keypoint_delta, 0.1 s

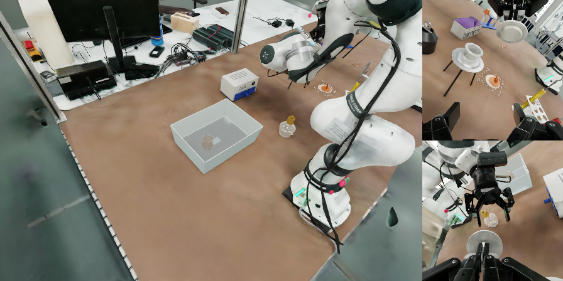R 558 494 1088, -41 48 -78, -56 54 63, 4. L 484 576 979, 71 45 54, 70 -53 -48, 78. Camera 788, 5 76 65, 100 -7 0

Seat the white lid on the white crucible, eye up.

R483491506526552525530543522 L496504510496501507493499504
